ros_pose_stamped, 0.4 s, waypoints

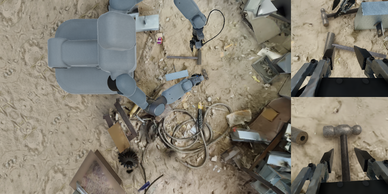R 592 -165 31, 53 23 -82, 39 -92 0, 47. L 525 35 179, 7 -55 -83, -99 -16 2, 41. Camera 162 -244 2022, -2 -4 -100, 100 -2 -2
right_pose: {position: {x: 0.5922, y: -0.1654, z: 0.0311}, orientation: {x: -0.934, y: -0.189, z: -0.297, w: 0.061}}
right_gripper: {position: 0.0472}
left_pose: {position: {x: 0.5247, y: 0.0351, z: 0.1787}, orientation: {x: 0.731, y: -0.618, z: 0.213, w: 0.197}}
left_gripper: {position: 0.0408}

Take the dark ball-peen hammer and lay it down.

right_pose: {position: {x: 0.5900, y: -0.1680, z: 0.0149}, orientation: {x: -0.936, y: -0.186, z: -0.294, w: 0.058}}
right_gripper: {position: 0.0056}
left_pose: {position: {x: 0.5247, y: 0.0351, z: 0.1786}, orientation: {x: 0.730, y: -0.618, z: 0.214, w: 0.197}}
left_gripper: {position: 0.0421}
